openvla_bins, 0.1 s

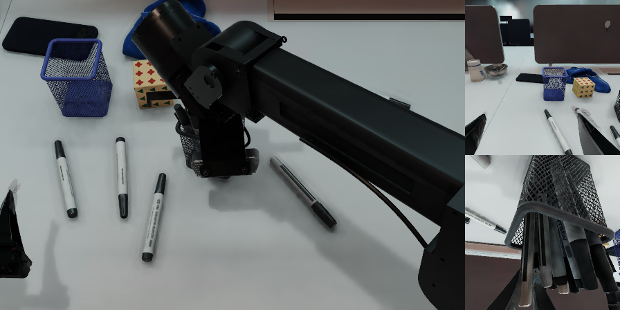R -9 -82 707, 7 -9 99, -100 6 8, 13. L -291 53 599, 4 -84 54, 100 2 -5, 88. Camera 687, -2 -53 -85

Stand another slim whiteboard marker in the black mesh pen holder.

128 128 128 128 128 128 0 128 128 128 128 128 128 255
